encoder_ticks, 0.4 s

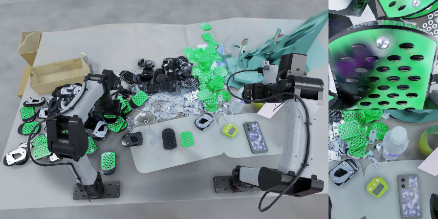R joints -13 76 98 -83 -7 -10, 276 -350 309, 49 1 -87, 0 -100 -1, 98. L joints -11 106 87 -75 -2 -9, 318 252 105, -8 6 -100, -5 -100 -5, 65. Camera -103 11 924, 47 -1 -88, -4 -100 -1
1902,2914,3162,1104,1971,1929,98,1920,3256,3033,1189,2024,1950,65

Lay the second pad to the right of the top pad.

1902,2914,3162,1104,1971,1929,98,1920,3241,3043,1177,2024,1950,52
